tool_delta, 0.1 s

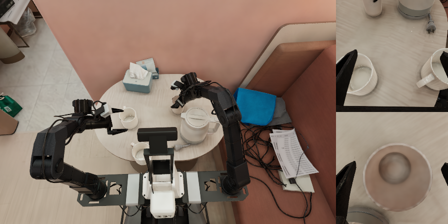R 58 865 600, -43 84 33, 60 -1 80, 100. L -207 756 411, 85 42 30, 34 0 -94, 101. Camera 963, 0 86 52, 100 0 0

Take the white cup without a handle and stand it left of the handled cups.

R494498507500498501501 L500500500500500500500
